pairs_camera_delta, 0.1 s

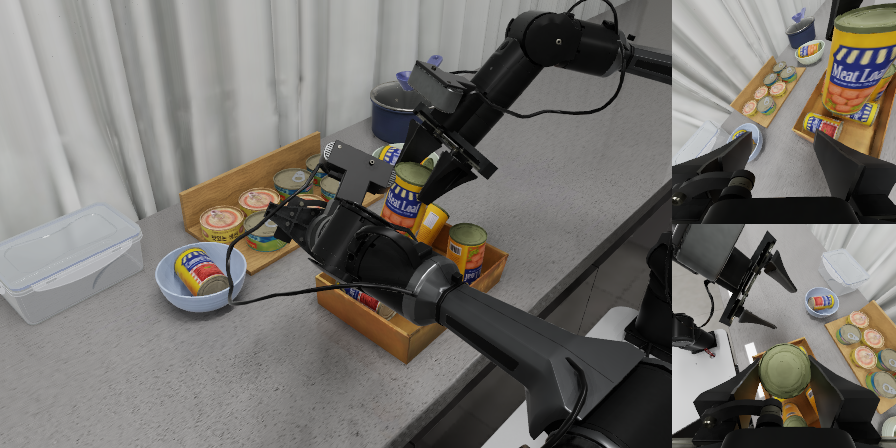R 96 -53 767, -63 74 24, -41 -58 70, 54. L -11 11 751, -10 -4 99, 90 42 11, 73. Camera 623, 0 -82 -57

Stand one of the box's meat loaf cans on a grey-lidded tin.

R: position x=-3 y=-41 z=+7 rotation rx=+2.6 ry=-5.2 rz=+3.6 grip=-41 | L: position x=+10 y=-18 z=+17 rotation rx=+0.6 ry=+5.2 rz=+4.9 grip=-1
